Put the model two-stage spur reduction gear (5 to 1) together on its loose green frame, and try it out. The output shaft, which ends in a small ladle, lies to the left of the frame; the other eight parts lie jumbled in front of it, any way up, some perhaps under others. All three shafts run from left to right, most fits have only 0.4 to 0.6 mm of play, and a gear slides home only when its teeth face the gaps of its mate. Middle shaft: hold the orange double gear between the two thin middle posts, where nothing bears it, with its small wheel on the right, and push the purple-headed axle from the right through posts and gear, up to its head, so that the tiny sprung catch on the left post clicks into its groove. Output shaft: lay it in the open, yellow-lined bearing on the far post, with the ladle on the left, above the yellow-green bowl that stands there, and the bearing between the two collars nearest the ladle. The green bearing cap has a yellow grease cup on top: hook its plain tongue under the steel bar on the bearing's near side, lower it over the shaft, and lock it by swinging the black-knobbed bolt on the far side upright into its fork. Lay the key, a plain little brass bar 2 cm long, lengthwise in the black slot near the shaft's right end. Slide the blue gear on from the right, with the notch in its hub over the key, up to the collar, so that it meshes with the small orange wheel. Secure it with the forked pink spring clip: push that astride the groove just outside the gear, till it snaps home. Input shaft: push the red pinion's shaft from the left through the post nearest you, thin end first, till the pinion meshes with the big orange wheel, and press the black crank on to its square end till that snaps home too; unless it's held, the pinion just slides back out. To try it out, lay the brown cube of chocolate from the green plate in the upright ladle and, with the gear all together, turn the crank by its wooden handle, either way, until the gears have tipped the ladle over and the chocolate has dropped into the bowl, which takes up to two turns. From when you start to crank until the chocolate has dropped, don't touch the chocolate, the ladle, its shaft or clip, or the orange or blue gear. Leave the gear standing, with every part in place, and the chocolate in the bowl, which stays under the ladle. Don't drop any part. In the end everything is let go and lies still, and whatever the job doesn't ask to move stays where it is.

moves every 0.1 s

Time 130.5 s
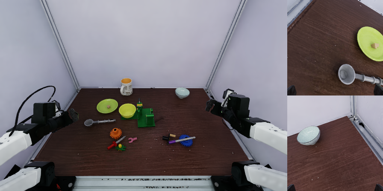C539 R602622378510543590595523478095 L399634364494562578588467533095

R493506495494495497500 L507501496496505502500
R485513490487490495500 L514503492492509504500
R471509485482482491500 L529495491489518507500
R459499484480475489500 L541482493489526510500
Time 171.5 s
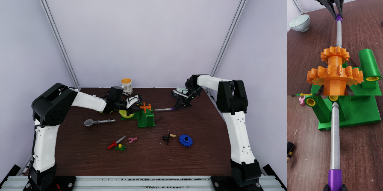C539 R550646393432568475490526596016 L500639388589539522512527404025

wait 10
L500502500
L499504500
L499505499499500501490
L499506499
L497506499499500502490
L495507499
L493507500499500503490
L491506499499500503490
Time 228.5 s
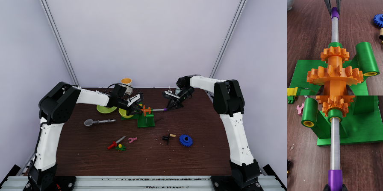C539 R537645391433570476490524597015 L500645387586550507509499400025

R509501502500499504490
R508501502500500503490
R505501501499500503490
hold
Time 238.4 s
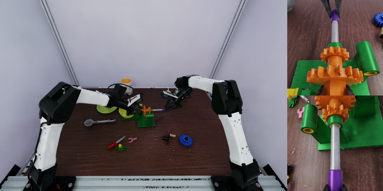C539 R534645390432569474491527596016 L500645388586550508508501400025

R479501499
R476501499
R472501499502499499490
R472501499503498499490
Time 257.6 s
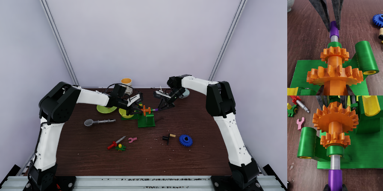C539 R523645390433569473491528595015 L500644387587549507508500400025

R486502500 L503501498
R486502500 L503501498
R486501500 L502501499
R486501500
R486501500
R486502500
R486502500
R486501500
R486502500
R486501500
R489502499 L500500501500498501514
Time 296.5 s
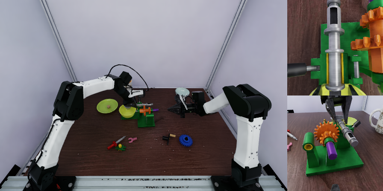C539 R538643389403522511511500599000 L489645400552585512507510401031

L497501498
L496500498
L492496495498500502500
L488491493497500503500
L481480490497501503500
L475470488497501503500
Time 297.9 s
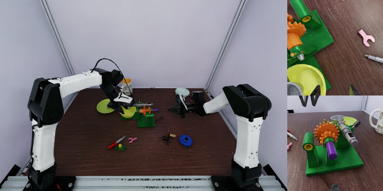C539 R538643389403522511511500599000 L474634371544589488453511413035

L477535419492541504500
L478533428492535503500
L481527442492528502500
L483525449492522502500
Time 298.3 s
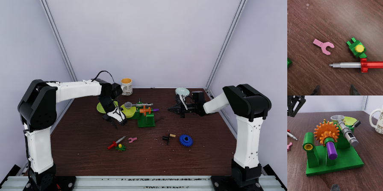C539 R538643389403522511511500599000 L468643352535589471427506432035

L486519461493516502500
L488514469493511502500
L492508479495507502500
L494505484495504502500
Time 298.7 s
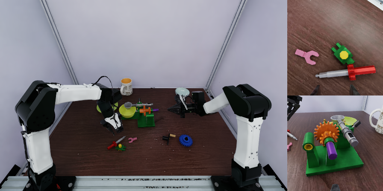C539 R538643389403522511511500599000 L466646347533588466421505439035

L495504486495503503500
L495504486495502503500
L494504486494502503500
L494504486494502503500
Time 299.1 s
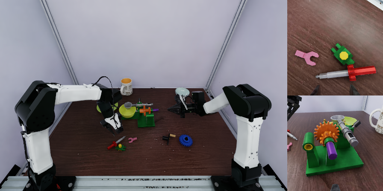C539 R538643389403522511511500599000 L466646346533588465420506440035

L494504488495501503500
L494503489495501503500
L495502491496500503500
L497501495497500502500
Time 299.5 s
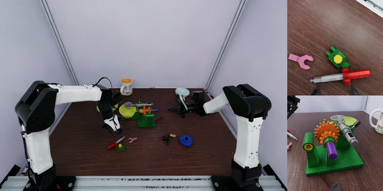C539 R538643389403522511511500599000 L465647344531587462420503441035

L498501497
hold
hold
hold
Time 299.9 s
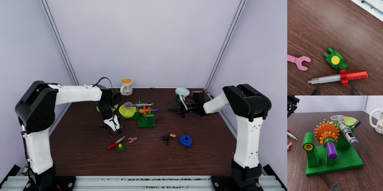C539 R538643389403522511511500599000 L465646343530587461420501441035

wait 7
L505506502501499499500
L510511502502499498500
L514522497501499497500
L517530493
L515532491500499498500
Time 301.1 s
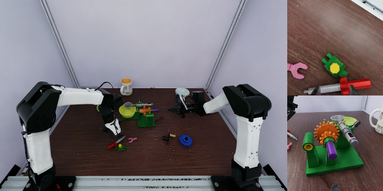C539 R538643389403522511511500599000 L467652339530587460419501442035

L514531492500499499500
L513523496
L511518498501499499500
L509513499
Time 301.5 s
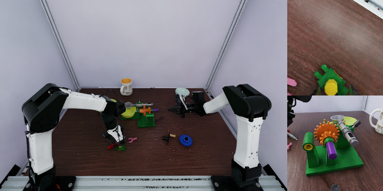C539 R538643389403522511511500599000 L468659336529586459418500442035

L507510500
L505507501
L504505502
L505503504
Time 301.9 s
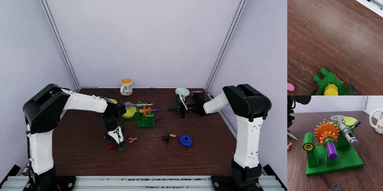C539 R538643389403522511511500599000 L469660335529586459418500442035

L504503503
L504503503
L504503503
L503502502
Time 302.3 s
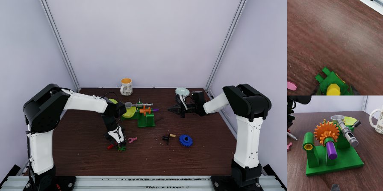C539 R538643389403522511511500599000 L469661336530586459419501442035

L502502501
hold
hold
hold
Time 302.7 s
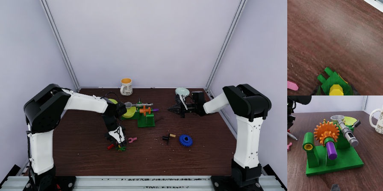C539 R538643389403522511511500599000 L470661336531586460419501441035

hold
hold
L500500500500500500472
L500500500500500500472
L500500500500500500482
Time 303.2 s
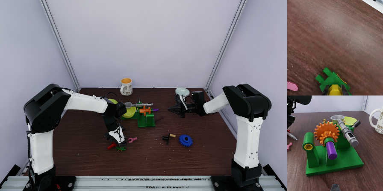C539 R538643389403522511511500599000 L470661336531586460419501441014

L500500500500500501494
L500500500500500501494
L500500501500500500494
hold
L500500500
L502499498500499501490
L503498495
L504491490498500502490
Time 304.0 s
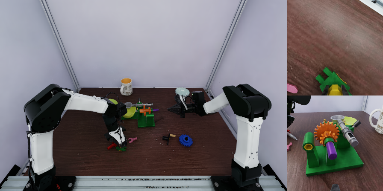C539 R538643389403522511511500599000 L471661335530586459419500441014

L503484487498500503490
L503473494500497503490
L504463503503494503490
L508457521509488504490
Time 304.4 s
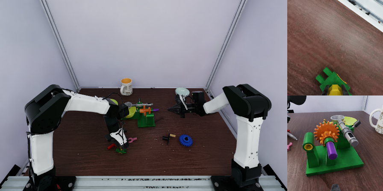C539 R538643389403522511511500599000 L472658332527586457420495440014

L510454533514483504490
L511454544518476506490
L509455548519471508490
L511446556521464507490
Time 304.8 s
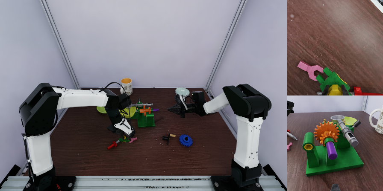C539 R538643389403522511511500599000 L476648343529592475434500425014

L513437562523460505490
L515426567524455500490
L515419570525453497490
L516414574526448490490
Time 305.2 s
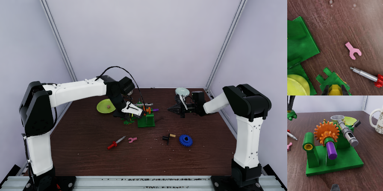C539 R538643389403522511511500599000 L483630362533594505467517407014

L518413578527445485490
L522420585528441474490
L528425594530438465490
L527451591528441460490
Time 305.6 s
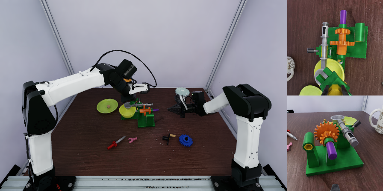C539 R538643389403522511511500599000 L490612382536583543520538410014

L526468587527446458490
L519492569523456463490
L512510555519465469490
L507516540516474475490
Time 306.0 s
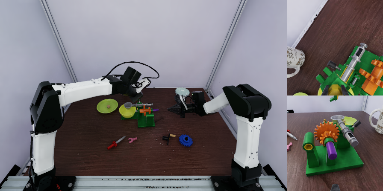C539 R538643389403522511511500599000 L494621397533568565560538430014

L506513532515479479490
L505502524514485484490
L505494519513489487490
L504488514512492490490
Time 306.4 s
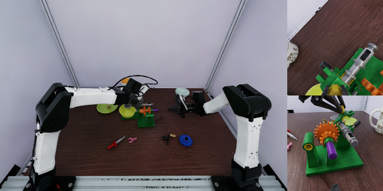C539 R538643389403522511511500599000 L494632400530564570570535438014

L502487511511493492490
L501486511510494493490
L500487510509494494490
L499487509508495496490
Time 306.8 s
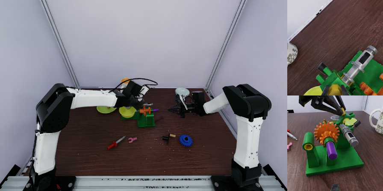C539 R538643389403522511511500599000 L495633400531561572572534440014

L498486509507495496490
L497486509507495497490
L497485509507495497490
L497485509507495497490
L498485509507495497490
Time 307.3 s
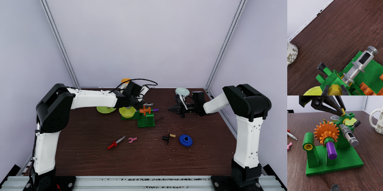C539 R538643389403522511511500599000 L495633400531561573573534441014

L498486509506496497490
L498486509506496497490
L499488506504498497490
L501491503503499498490
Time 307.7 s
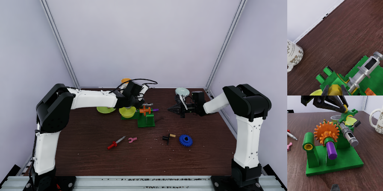C539 R538643389403522511511500599000 L495631402529557577575536445014

L501494501
L501496500
L500497500
L500498499
L501498499
L501498498
L500498499
L500498499
L500498499
L501498499
L501498499
L500498499
L500498499
L501499499500501499490
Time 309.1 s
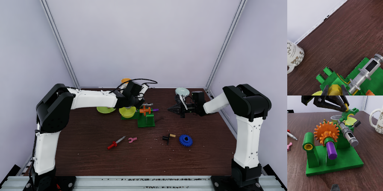C539 R538643389403522511511500599000 L495630402530556577575536445015

L501501499
L501504499
L501505499
L502505500501499498490
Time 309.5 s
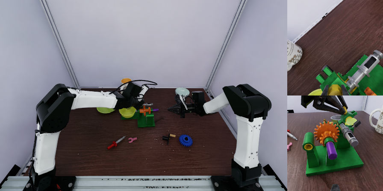C539 R538643389403522511511500599000 L495633401530557577575536444015

L502506500
L502506500
L501506501500499499490
L501505500
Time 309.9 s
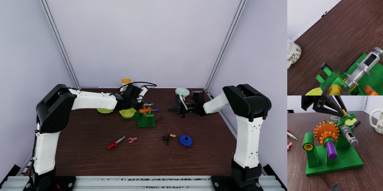C539 R538643389403522511511500599000 L494634401530557577575536444015

L502503501
L502503501
L502503501
L502503501
L502503501
L502503501
L501503501
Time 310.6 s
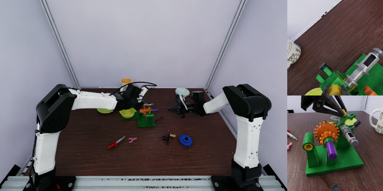C539 R538643389403522511511500599000 L495634401530557577576535445015

L501503501
L500503501
L500504501
L500504501
L500504501
L500504501
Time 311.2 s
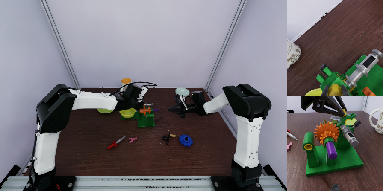C539 R538643389403522511511500599000 L495634401530556577576535445015

L499503501
L500502501
hold
hold
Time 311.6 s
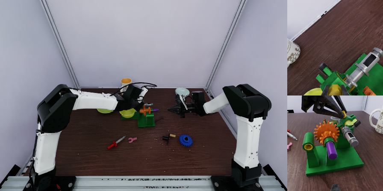C539 R538643389403522511511500599000 L495635401530557577576535445015

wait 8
L500498501
L500500499
L500502497
L500504495498500500490
L500505493497500500490
L500505493496500500490
L499505494496500500490
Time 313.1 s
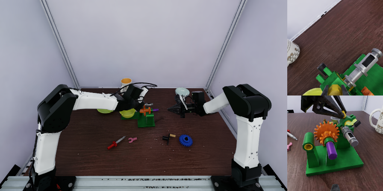C539 R538643389403522511511500599000 L495635401530557577576534445015

L500505494496501500490
L500504494497501500490
L500504494497501501490
L500504494497501501490
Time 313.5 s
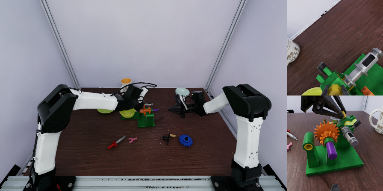C539 R538643389403522511511500599000 L495635401529557577577534445015

L500504494497502501490
L501502495
L500500498
hold
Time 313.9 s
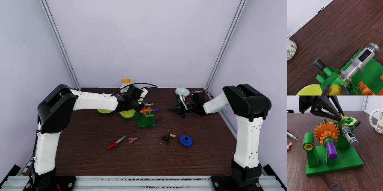C539 R538643389403522511511500599000 L495637399529560575576533444015

L499497501
L499497501
L499497501
L499497501
L500497500
L500497500
L500497500
L500497500
L500497500
L500497500
L500497500
L499502498496500500490
L497507495492500501490
L497508495487501501490
L497509495482501500490
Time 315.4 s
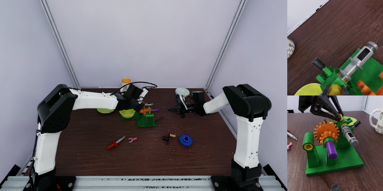C539 R538643389403522511511500599000 L495636399530563572575531442015

L498510495479501500490
L498512495477500500490
L498512495476500501490
L498512495476500501490
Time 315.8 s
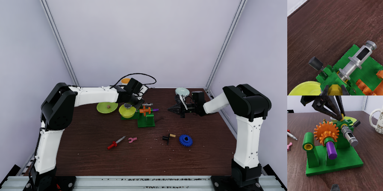C539 R538643389403522511511500599000 L495637400532574560575519437015

L497512494476500501490
L497512494476500501490
L498510496478499500490
L498508499480499499490
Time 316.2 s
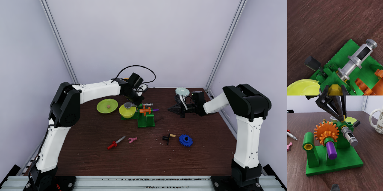C539 R538643389403522511511500599000 L495638401532583546575507435015

L499505501485499498490
L501503504489499498490
L501502503493499498490
L501501502495499499490
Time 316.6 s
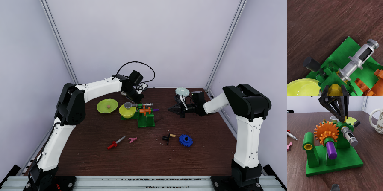C539 R538643389403522511511500599000 L495639401532587538576501434015

L501501502497499499490
L501501502497499499490
L501501502497499498490
L501501502498499498490
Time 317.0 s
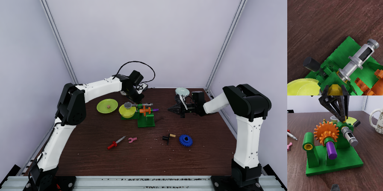C539 R538643389403522511511500599000 L495639401532587538575501434015

L501501502498499498490
L501501502
L501501502
L501501502
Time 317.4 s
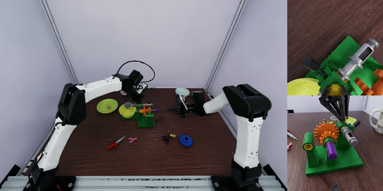C539 R538643389403522511511500599000 L495639401532587536576499434014

L501500502
L501501502
L501500502
L501500502
L501500501
L501500502
L501501501
L501501501500499499514
L502501501500499499511
L501500501500500500509
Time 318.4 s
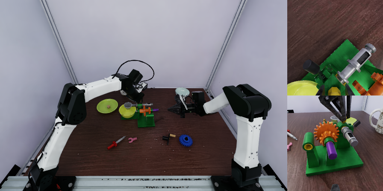C539 R538643389403522511511500599000 L496637402536586536577495437025

L498504498501502504500
L495507494500502506500
L493509493499502507500
L490505490499502507500
L488500486498502508500
L483490481498502508500
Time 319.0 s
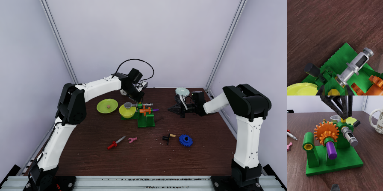C539 R538643389403522511511500599000 L496636403537585537577494437025

L479480476497502508500
L480467472496507505500
L482455469495512501500
L489450490498519491500
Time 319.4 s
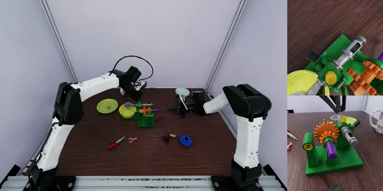C539 R538643389403522511511500599000 L494631398538587531575491434025

L495448512500524481500
L490474533503523478500
L485505543504521480500
L487548531499518487500
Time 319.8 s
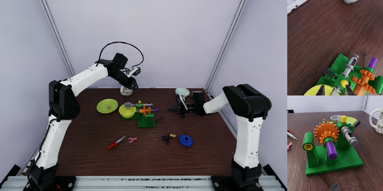C539 R538643389403522511511500599000 L489617412561573530562480424025

L493569519497517492500
L500569504496514495500
L502554500498511496500
L508536498500509497500
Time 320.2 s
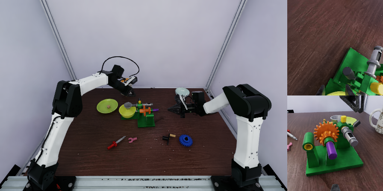C539 R538643389403522511511500599000 L486636416567571521554472421025

L512527497501507498500
L512525496500506500500
L512525494499505501500
L510524492498505502476
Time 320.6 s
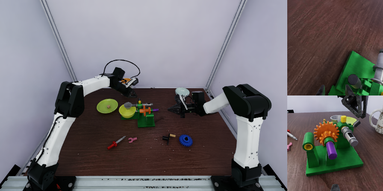C539 R538643389403522511511500599000 L488640418569569521552471420019

L508520492498505502476
L507514491499504502488
L507509491500504502500
L506506492500504501500
